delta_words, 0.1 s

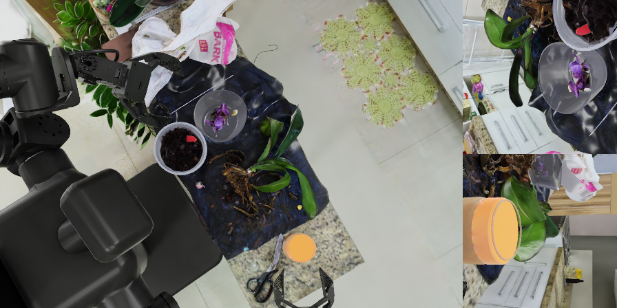R 187 1127 -119, -4 16 99, 100 1 4, 95. L -105 898 265, 71 70 -7, 25 -16 96, 95. Camera 1198, 0 99 15, 100 0 0

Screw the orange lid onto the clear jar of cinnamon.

R right 3 up 10 near 32 tipnear 1 cw 1 close 1 L right 0
